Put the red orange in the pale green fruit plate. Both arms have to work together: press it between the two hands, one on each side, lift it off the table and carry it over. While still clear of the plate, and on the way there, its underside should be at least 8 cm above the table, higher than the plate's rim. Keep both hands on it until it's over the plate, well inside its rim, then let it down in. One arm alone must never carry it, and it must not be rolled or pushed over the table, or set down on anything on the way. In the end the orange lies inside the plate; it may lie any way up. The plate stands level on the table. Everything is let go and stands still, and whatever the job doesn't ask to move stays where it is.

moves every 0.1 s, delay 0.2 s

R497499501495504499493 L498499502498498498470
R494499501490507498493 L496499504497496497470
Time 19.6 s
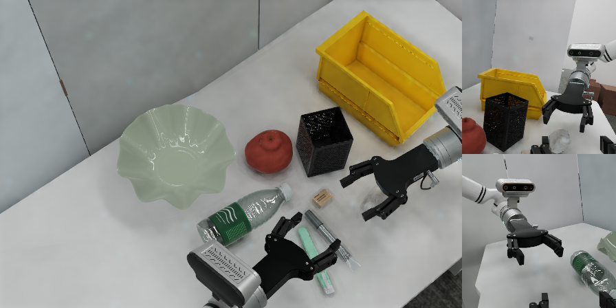C559 R552725362413528459462515591061e631671355 L536719347569522569573484433057e516670267

R492499500487510498495 L494499505496494496481
R490498501485511497500 L494498506496493495500
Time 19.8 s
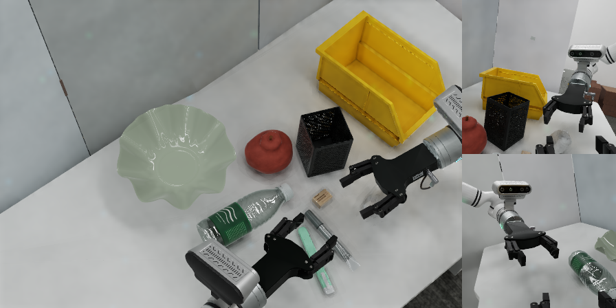C559 R551725362412527461466521592056e631671353 L535719347568522570574481435036e516670266

R490499500484512497500 L494498506496494495500
R490499500485512496500 L494498506495494495500
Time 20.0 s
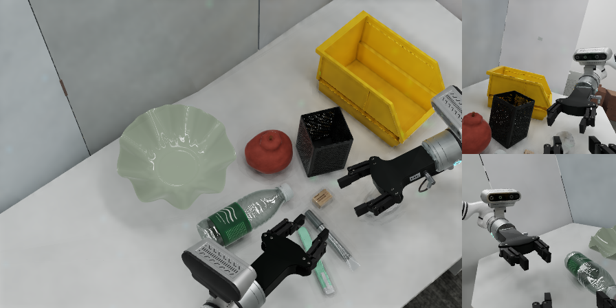C559 R549724363410525466474532591055e631673350 L534718348565522573576476440033e518671266

R490499500485512496500 L493498507495493495500
R490499499485511496500e513507475 L494499506496493495500
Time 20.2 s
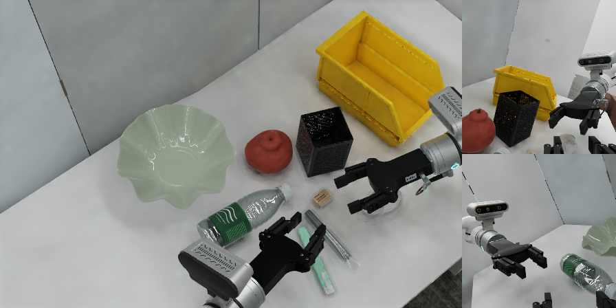C559 R547724364407525471484543589055e630675345 L532717350563522575577471444033e520672265

R491499501486512495500 L494499505495493495500
R493499506486514495500 L494499506495493495500e507504489
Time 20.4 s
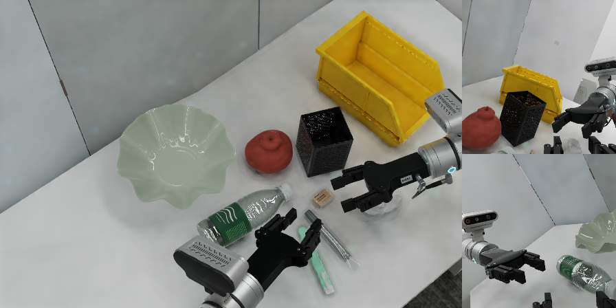C559 R544724363406525476494556583055e633676338 L531717351559522578579465450033e522673264

R493499506486514494500 L494499506495493496500e505503489
R493499505487513494500 L490498505495493496500
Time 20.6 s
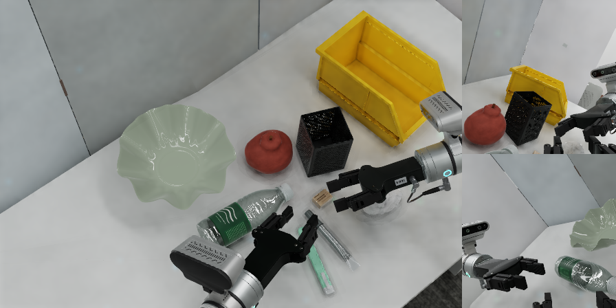C559 R543723363406527481502563578055e636677335 L531717353557523579580461454033e523674262

R493499505488513494500 L492498506496493495500
R494500505487513493500 L494499507495493495500
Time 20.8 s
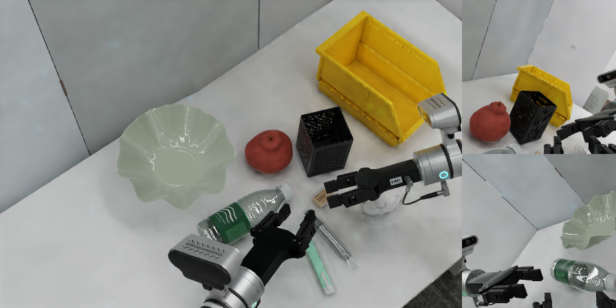C559 R541723364405530486512570571055e640677331 L528716354553524581581457460033e525674261

R494500505488513492500 L494500506495493495500
R494501505488513492500 L494500506495493495500e503501491
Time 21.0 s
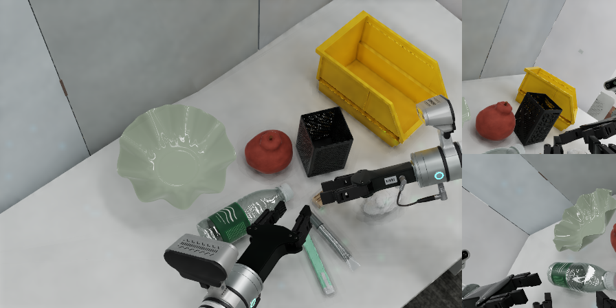C559 R538723365407535493525577558055e643677327 L527716355550526583581451467033e527675260

R494501505489513492500 L494500506495493495500e502501489
R494500505490513491500 L490499506495492495500
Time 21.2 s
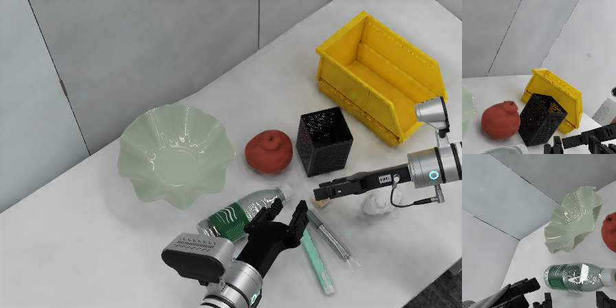C559 R537723365408540498535581547055e644677325 L526716357547527584580447472033e528676258

R493500506490513491500 L491500506494492495500
R493500506491513491500 L494501507494493495500
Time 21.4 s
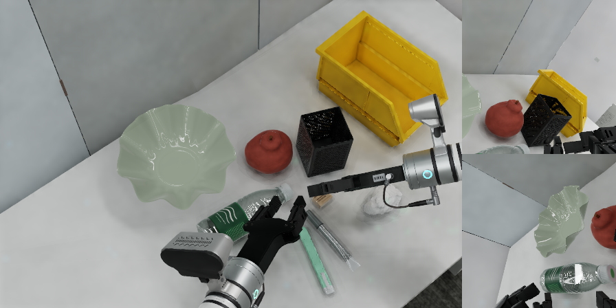C559 R536723366411545502542582539055e645677324 L524715358544528585579443478033e529676257

R493499506491512491500 L494501507495493495500e499500491
R492498506492512491500e495500516 L494501508495493495500e497499488
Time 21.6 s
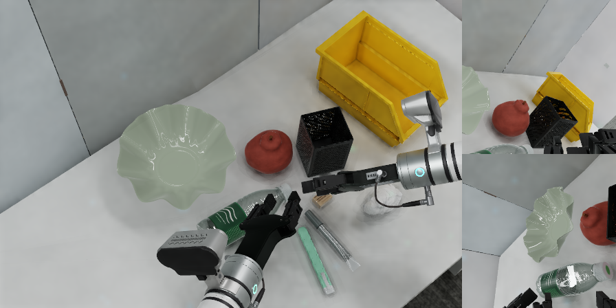C559 R535723367415552507551582526055e644677325 L523715359540530586578439485033e530676257

R492499505492512490500 L488501506494491494500
R493499506493511490500 L490501507494491494500
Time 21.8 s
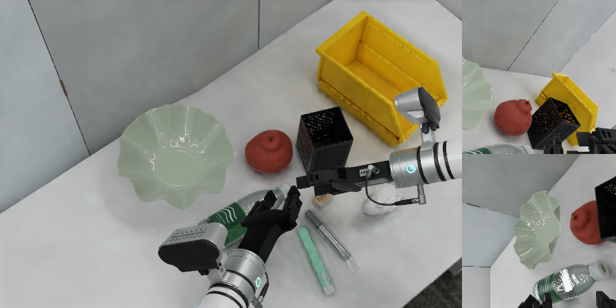C559 R533723368420559512561579510055e642677328 L521716362537532587575434493033e530676255

R492499506493512491500 L493502508494492495500
R491498505493512491500 L494502509493492495500e495498492
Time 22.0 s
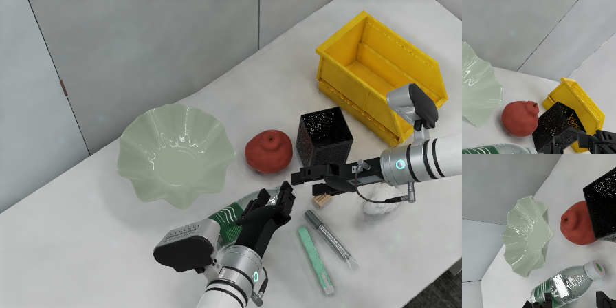C559 R532724369426566515567575498055e639677332 L519716363533535588572431501033e530676254

R492498506494513491500e476494531 L493503509493492494500e491497490
R493498506494513490500 L488504507494491495500
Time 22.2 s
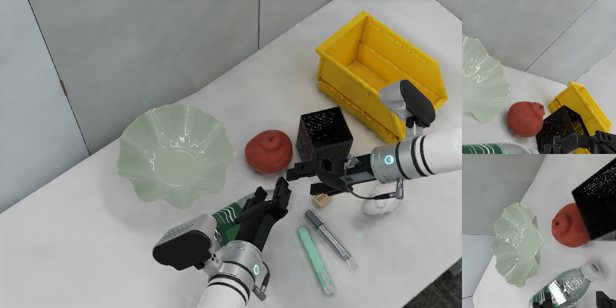C559 R530724370433572518570570486055e634677338 L519716365530538588568427508033e529676253

R495500509495513490500 L490505509493490495500
R493499507494514492500e468487525 L494504511493490494500
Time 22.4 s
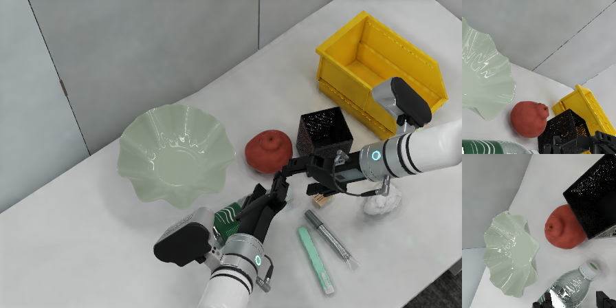C559 R530724372441578521573563474055e628675342 L517717367525541588564425517033e529676253

R494499508495515493500 L494504512493491494500e487496499
R496499512497516492500 L494505513492491493500e482495500
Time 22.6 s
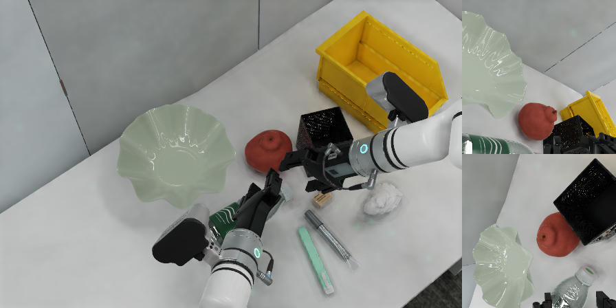C559 R529724374448582524573557462055e622672347 L516719369521545587557422526033e528676253

R496501510497517493500e470483516 L488506512492490495500
R495500510498516495500 L492507514492489495500
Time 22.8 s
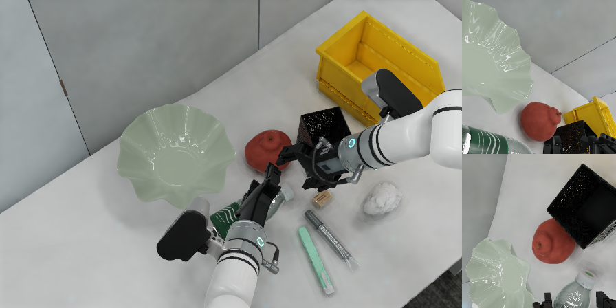C559 R529725376454585527571553453055e617670349 L515720371518548586551421533033e526675254

R500501514499517496500 L497509516492489493500
R500502513499518497500 L497509516492490493500e490496517
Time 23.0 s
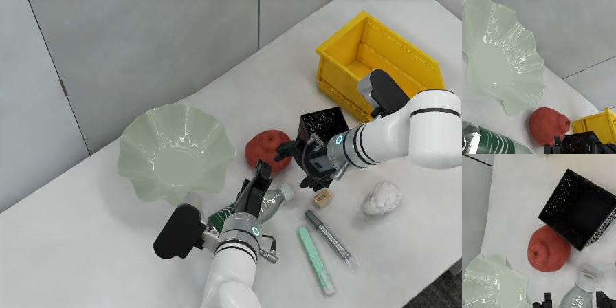C559 R528725378461587530566549443055e611667351 L512722373513553584544421543033e526675256

R501503514501518499500 L497511516491490493500e487494518
R502503516503518500500 L492511516491489495500
